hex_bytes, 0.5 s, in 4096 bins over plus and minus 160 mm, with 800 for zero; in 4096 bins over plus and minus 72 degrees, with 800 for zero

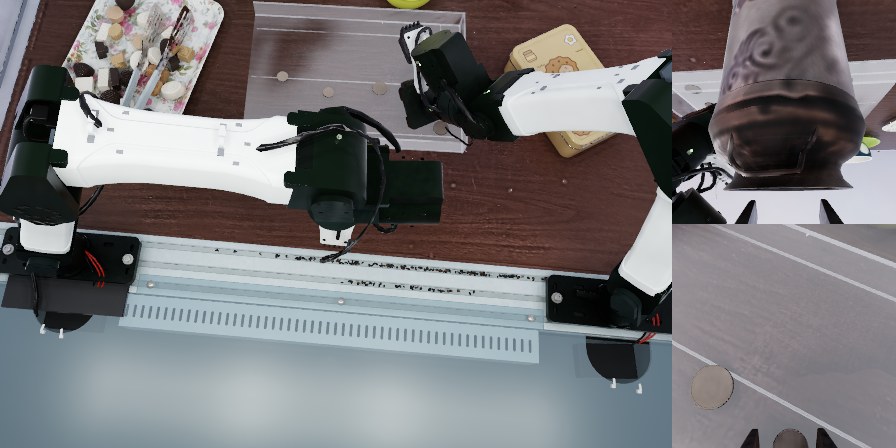R 138 800 475, -27 77 58, 91 0 41, 30. L 20 644 298, 7 76 64, -99 0 11, 34. Camera 817, 1 95 30, 100 -2 0

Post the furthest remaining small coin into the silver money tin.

8B07FA741801803808DA6726AA464D84D89E686A03
